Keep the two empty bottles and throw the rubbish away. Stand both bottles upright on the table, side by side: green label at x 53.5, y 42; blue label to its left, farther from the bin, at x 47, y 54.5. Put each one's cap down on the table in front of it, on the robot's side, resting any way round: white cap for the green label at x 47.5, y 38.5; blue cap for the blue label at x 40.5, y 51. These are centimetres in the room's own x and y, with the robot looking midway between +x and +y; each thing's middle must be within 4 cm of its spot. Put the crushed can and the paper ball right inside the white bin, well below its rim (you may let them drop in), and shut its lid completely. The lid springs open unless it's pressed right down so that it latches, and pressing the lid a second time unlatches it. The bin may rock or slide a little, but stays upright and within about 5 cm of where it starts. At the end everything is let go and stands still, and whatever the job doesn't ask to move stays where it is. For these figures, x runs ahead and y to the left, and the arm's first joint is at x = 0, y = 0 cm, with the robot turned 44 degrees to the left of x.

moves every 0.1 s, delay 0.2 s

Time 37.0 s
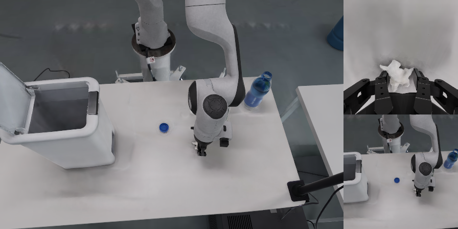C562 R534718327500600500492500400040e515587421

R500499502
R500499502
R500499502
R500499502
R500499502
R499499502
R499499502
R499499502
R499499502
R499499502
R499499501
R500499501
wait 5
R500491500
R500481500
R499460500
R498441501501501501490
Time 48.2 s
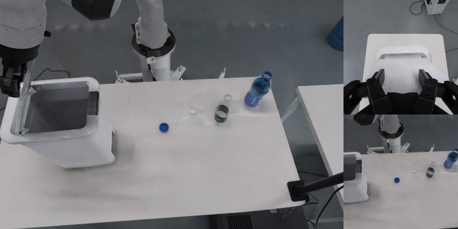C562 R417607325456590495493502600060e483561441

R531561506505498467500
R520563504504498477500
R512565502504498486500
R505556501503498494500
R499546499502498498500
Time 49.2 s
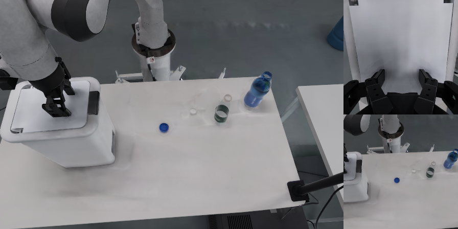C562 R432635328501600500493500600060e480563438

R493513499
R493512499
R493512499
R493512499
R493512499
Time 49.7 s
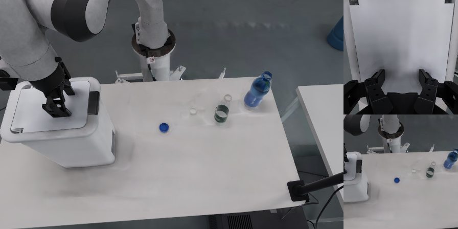C562 R432635328501600500492500600060e480563438

R493512499
R493512499
R493502499
R493492499
R498477501
R502462503
R517463508500497502500
R530468514500496502500
R548491523500494502500
R562511533501492503500
R571532539501489503492
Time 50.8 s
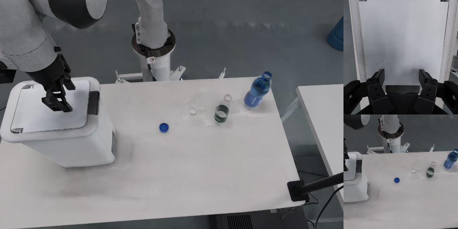C562 R437628329502600500489500599060e480562441

R575545541500487502492
R575551542499485501492
R571553542498484501500
R567553541498483502500
R565552539498483502500
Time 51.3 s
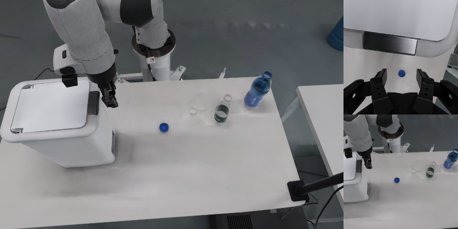C562 R464642339502600503475498597052e480556454

R564552537497483502500
R564552535497483502500
R563553533497484503500
R563553532497485503500
R563554530497487502500
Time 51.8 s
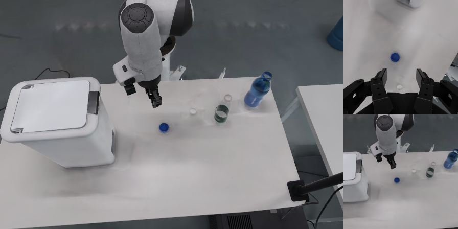C562 R490666352502600503456498590052e480554459

R563556527498489502500
R564559524498493502500
R565561521499496502500
R558555517
R551549513
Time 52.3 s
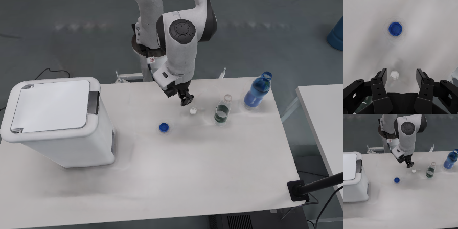C562 R514687366501600502442499582052e488556457

R533531504
R519515498
R509502493
R507495490498501499500
R507493490497501499500
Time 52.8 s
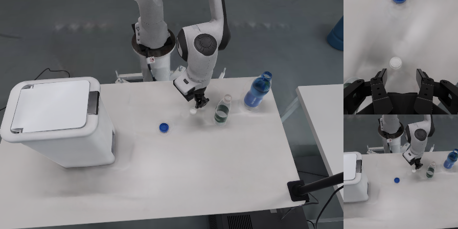C562 R527703372499600503441497581052e500560450

R507493490
R506494493
R504496496
R503498499
hold
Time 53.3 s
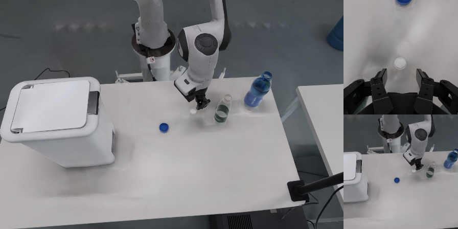C562 R528702370500600500442499581052e500560450

hold
hold
R498501501
R498501501
R498501501
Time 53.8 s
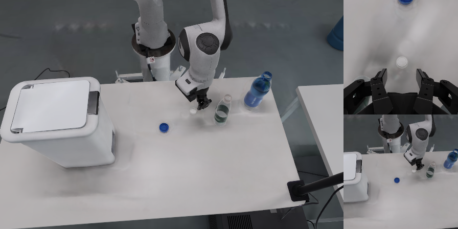C562 R529702370500600500442500581052e501560450

R499501501
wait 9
R499507500
R499514500
R499528500
R499539498
R500542497
R499539496
R499529495
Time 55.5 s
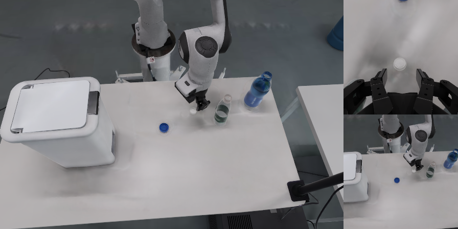C562 R529707371499600500442499581052e503562448

R501519493
R503510491
R505505490
R504504491
R503504492
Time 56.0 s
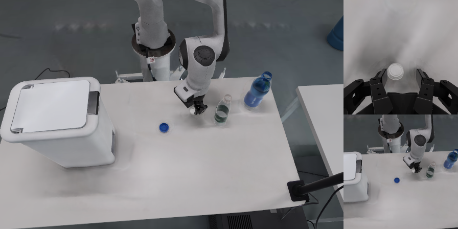C562 R528716372498600500442499581052e508566443

R503504493
R503504492
R503504493
R502503494
R501502497500500499460
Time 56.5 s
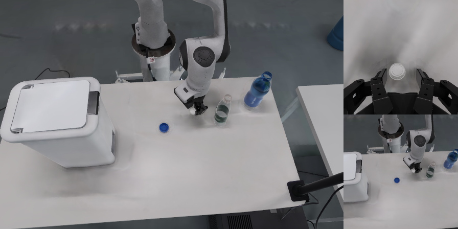C562 R528717371499600500442499581052e508567442

R501500499500500500460
R500499501500500500460
R500498501500500500466
R499499502500500500472
R499499502500500500472
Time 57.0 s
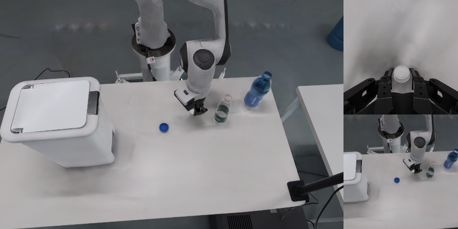C562 R529718369500600500442500581028e509568441

R499499502500500500472
R499499502
R499499502
R499499502
R499499502
R499499502
R499499502
R500499502
R500498502
R500498501
R500498501
R500498501
R500498501
R500498501
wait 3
R500492499
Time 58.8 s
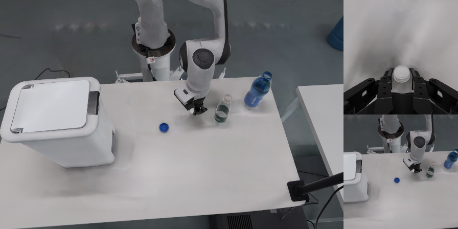C562 R528717370500600500442500581028e508567441

R500484499
R498470494
R496459490
R490453473
R486451458
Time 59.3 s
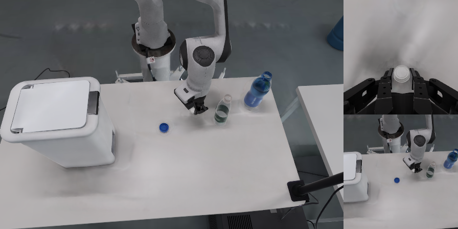C562 R529713369501600499441501581028e507566443

R481458438
R478468424
R476485421502499503490
R476501421502499504490
R481523434502499505490
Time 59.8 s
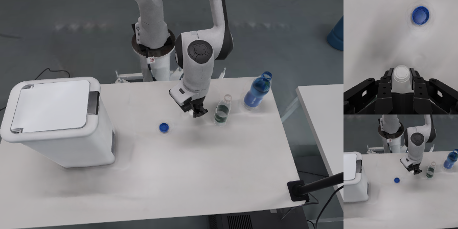C562 R525695353504600499443503582028e501563445

R487539446503499504490
R496553463503499502490
R501560474503499501490
R503554482
R503545485
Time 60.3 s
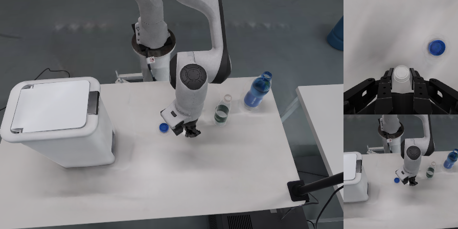C562 R517700335500600499442501581028e505571434

R502533488
R502524488
R502519489
R502518489
R502517490
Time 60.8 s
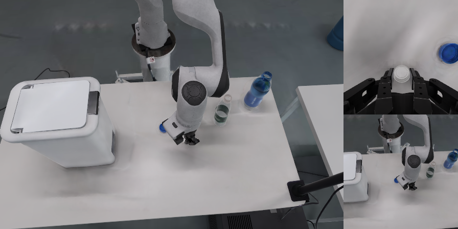C562 R518712334498600500442499581028e509578427

R502518490e497514485
R502516490
R501514490
R500512490
R499510490
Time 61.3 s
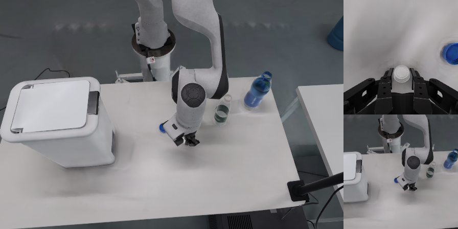C562 R518715334499600500442500581028e508579425

R500509492501500500524
R500508494501500500524
R500505497501500500524
R501501500501500500516
R501498502
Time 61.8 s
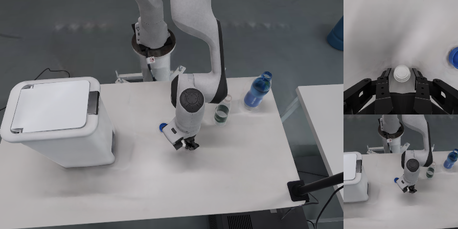C562 R518717331500600500442500582042e508582423

R501496503
R500496503
R500496503
R499497503
R499497503
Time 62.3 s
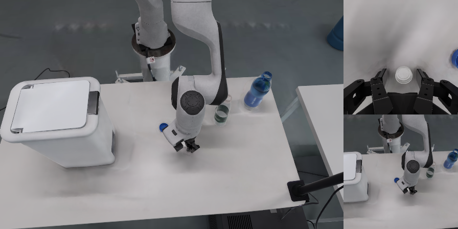C562 R518718330500600501442499581052e508583422

R499497503
R499497503
R499497503
R499499503
R498500503
R498501503
R499501502
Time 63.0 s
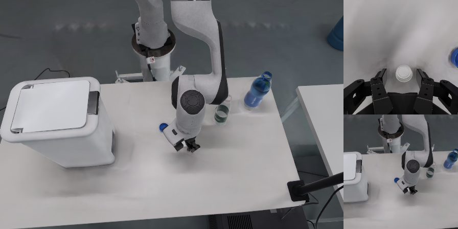C562 R519717331500600501442499581052e508582422

hold
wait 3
R500492499
R500485499
R497472502
R493462507
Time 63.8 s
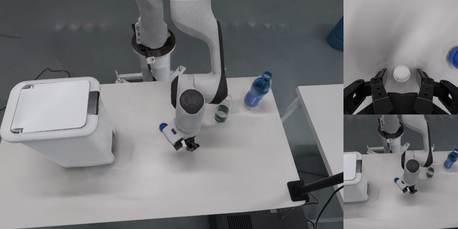C562 R518717331500600501442499582052e508581423

R482461517500499501510
R471463526500499501510
R457474539501498502509
R447482548
R448491547
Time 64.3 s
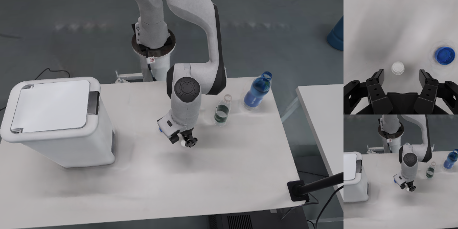C562 R514705333501600500443501582062e504574429

R453495542
R470497528
R484498515
R494498504
R498498498
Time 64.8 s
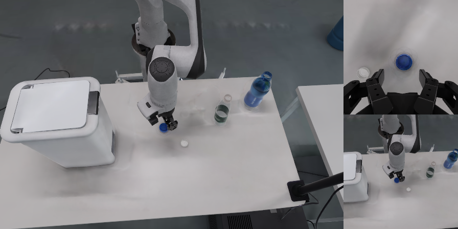C562 R497702348501600502443499582062e496565438

R498499496498498502500
R498499496498498502500
R498499497
hold
hold
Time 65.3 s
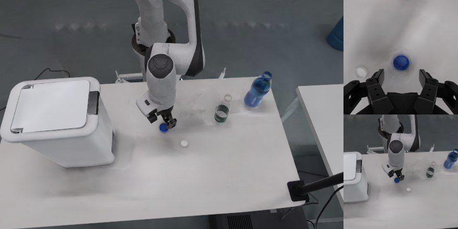C562 R497702349500600500441500581062e495564439

hold
hold
hold
hold
hold
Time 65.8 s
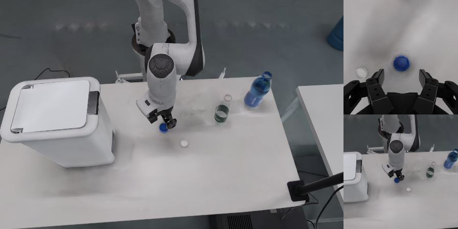C562 R496702349500600500441500581062e495564439

hold
R501508500
R501515500
R500529500
R500541499
R499545497
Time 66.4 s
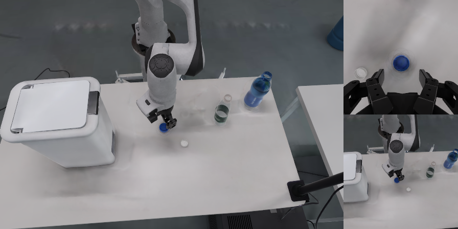C562 R496702349500600499441500581062e495565438

R500545496
R500536495
R501526493
R502517491
R502511489
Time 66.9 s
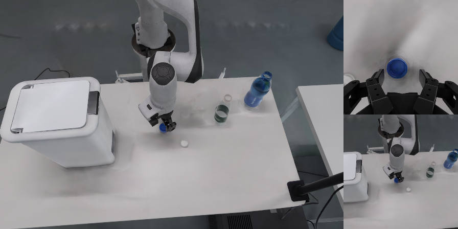C562 R496714351498600500442499581062e498569433

R502508489
R502508489
R502508490
R502509491
R502509492
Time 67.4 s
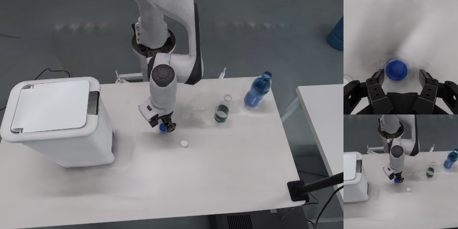C562 R496715351498600500442499581062e498570431

R501507494
R501505496501501500460
R501501499501501500460
R501498501501501500460
R501497502501501499460
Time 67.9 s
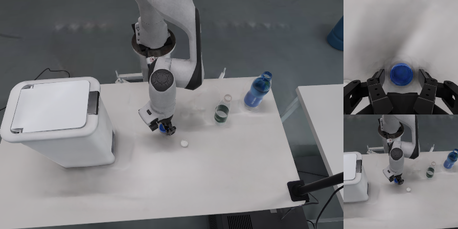C562 R496718348499600500441500581052e499572429

R500497503501500499463
R500497503500500500463
R500497502500500500463
R500497502
R500497502
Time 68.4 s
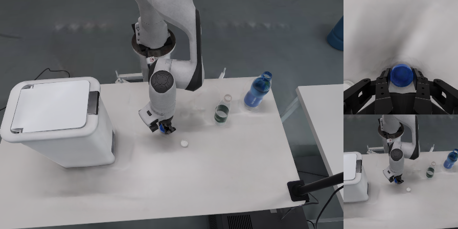C562 R497718348500600500442500581038e500573428

R500497502
R500497502
R500497502
R499498503
R499499503
R499500503
R499500503
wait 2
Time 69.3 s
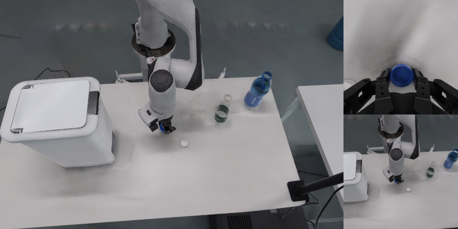C562 R496717348500600500442500581038e499572429

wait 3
R500492499
R501484499
R508471497
R516461497
R534457493
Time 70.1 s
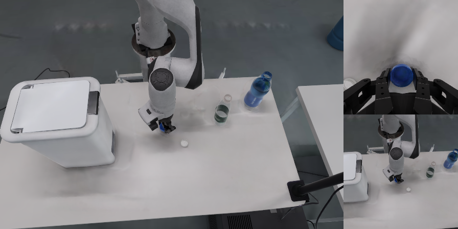C562 R497716348500600500442500581038e499571430

R550457488
R566463482
R574471477
R578481473
R579489470500500503490
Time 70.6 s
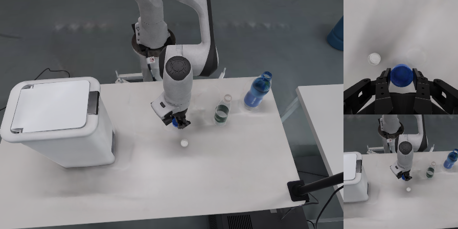C562 R513700346502600500442501581038e500566438

R575502468500501504490
R572512466501501504490
R559527469501501505490
R548537471501501504490
R531549476500501504490
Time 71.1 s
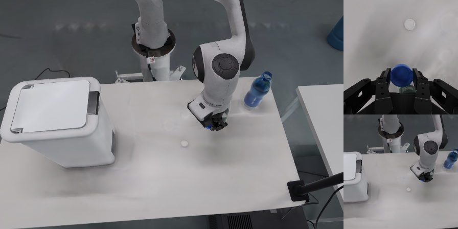C562 R543693341503600500441502581038e509570438

R520555480501501503490
R511551484e514535471
R507544485e509530475
R506533486
R504524487
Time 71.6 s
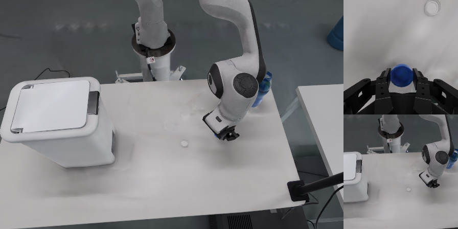C562 R553708337499600501440499580038e518580430

R504518487
R505517489
R505517489
R505517490
R505516490
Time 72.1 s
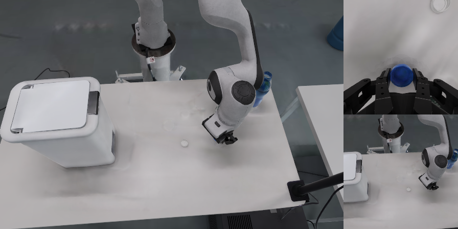C562 R552713336498600501441498580038e519584427

R505513490
R505512489
R505510489
R505510489499502498525
R504510491499502499525
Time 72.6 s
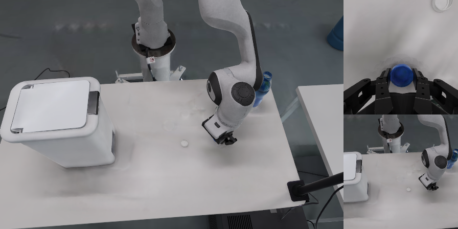C562 R553715336498600501440498580038e519585427

R502508494500501499525
R502505497500501500517
R502501499500500500505
R501498501
R501496502
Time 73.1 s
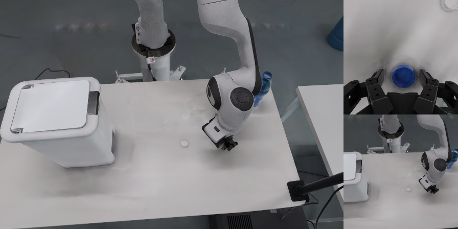C562 R553718334499600500442499581062e519588424

R500497502
R499497503
R499497503
R499497503
R499497503
R499497503
R499498503
R498498503
R498499504
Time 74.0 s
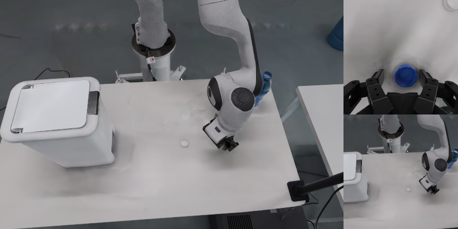C562 R554718333500600500442500581062e520588424

R498500504
R498500503
R498500502
hold
hold
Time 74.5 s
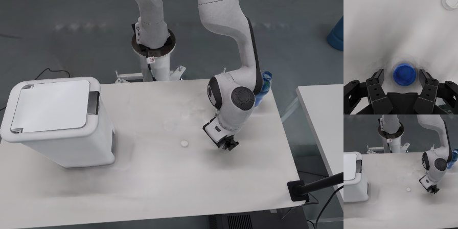C562 R554718334500600500442500581062e519588424

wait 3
R500491500
R499481500
R489462506
R479446512
R467431524
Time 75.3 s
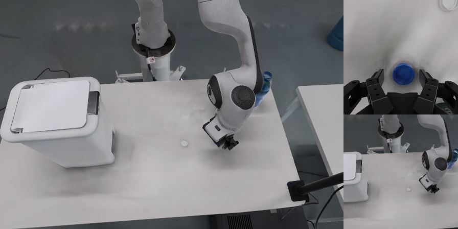C562 R554715334499600500442499581062e518585426

R459422535
R464418545
R472418551
R494421553
R512425551
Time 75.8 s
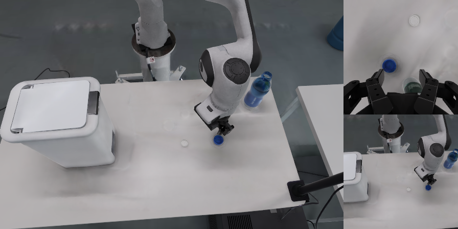C562 R544690341501600501443499582062e509570438

R529438542
R539450532498500502500
R535473518497500503500
R527491507497500504500
R514501497497500505500
